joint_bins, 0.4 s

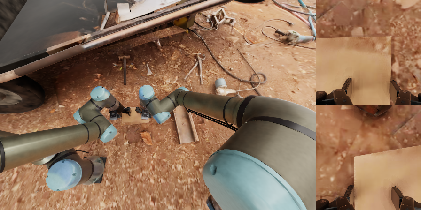R joints 129 -62 107 -141 -84 40, 361 98 17, 0 14 -99, 1 99 14, 60. L joints 50 -86 142 -152 -94 -46, 354 252 18, 2 -11 -99, -11 99 -11, 60. Camera 89 -14 759, 43 3 -90, 3 -100 -2

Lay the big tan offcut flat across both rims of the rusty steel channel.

129 129 127 128 128 129 175 128 130 129 126 128 128 176
